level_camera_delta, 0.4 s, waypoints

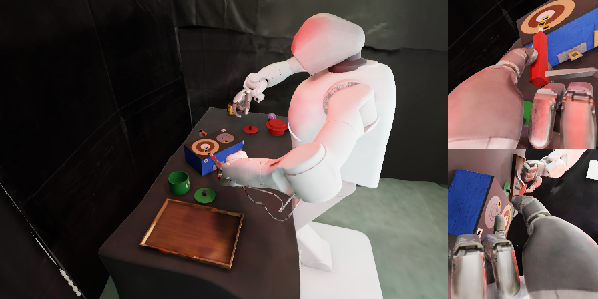R 96 606 1171, 13 43 -89, 79 -59 -17, 26, tips -44 -78 197, -42 -110 197, -24 -78 95, -3 -79 90, 15 -86 80. L -29 668 838, -37 1 93, 32 94 11, 14, tips -43 83 193, -44 107 193, -26 77 97, -6 78 92, 12 85 81. Camera 784, 0 58 82, 100 0 0

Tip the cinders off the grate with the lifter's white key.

R500500500500500500503t500499500 L504529499519475467486i500500500
